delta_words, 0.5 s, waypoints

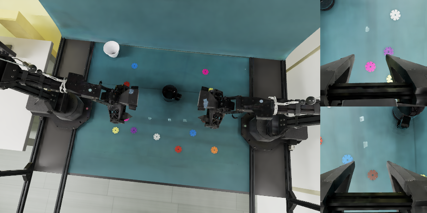R 186 883 215, -47 88 9, 18 -1 98, 49. L -111 879 220, 48 88 -7, -10 -3 -99, 50. Camera 1048, 1 97 26, 100 -1 0

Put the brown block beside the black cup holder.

R right 29 down 76 away 2 tipnear 6 cw 4 tipright 27 close 6 L left 29 down 80 near 1 tipaway 5 cw 1 tipleft 29 close 7
